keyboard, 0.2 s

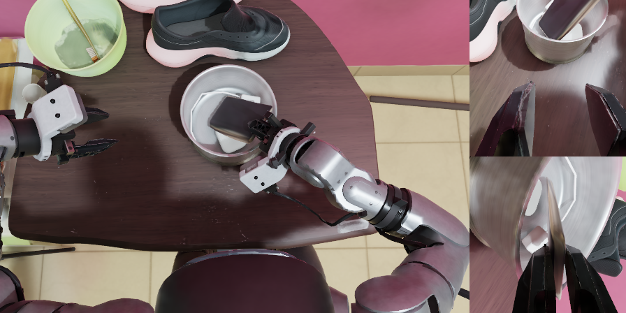R 36 634 178, -50 70 51, -58 -70 41, 10. L -194 549 151, 68 67 29, 40 -2 -92, 39. Camera 743, 0 98 19, 100 0 0

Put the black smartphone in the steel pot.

R> d1 x10 L> x1
